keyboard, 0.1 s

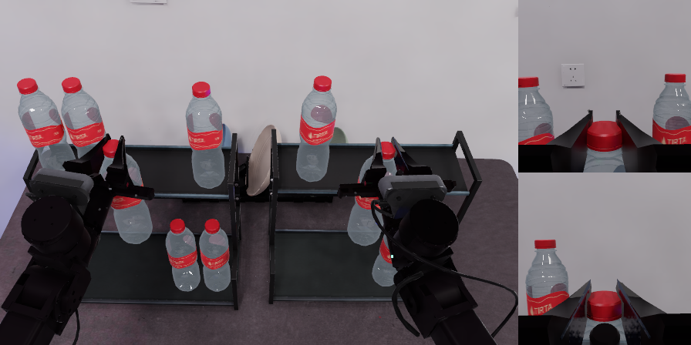R 205 525 551, -6 -22 97, 100 1 6, 23. L -219 519 545, 17 -22 96, 98 1 -18, 22. Camera 1030, 1 73 68, 100 -1 0

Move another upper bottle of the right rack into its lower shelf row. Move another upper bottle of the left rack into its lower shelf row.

R> f27 w1 e1 x13 L> a6 f27 s1 x13
